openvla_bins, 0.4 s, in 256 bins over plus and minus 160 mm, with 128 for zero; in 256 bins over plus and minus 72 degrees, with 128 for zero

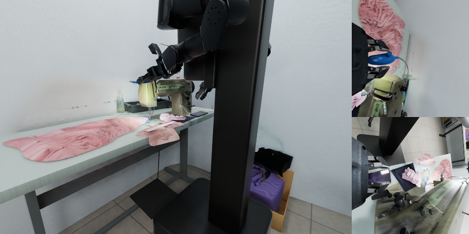R 169 -139 1191, -54 83 -13, -53 -21 82, 42. L -179 -191 887, -79 32 51, 46 -22 86, 47. Camera 298, 0 -97 -25

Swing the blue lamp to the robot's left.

66 165 77 125 119 131 98 125 128 128 128 130 129 70
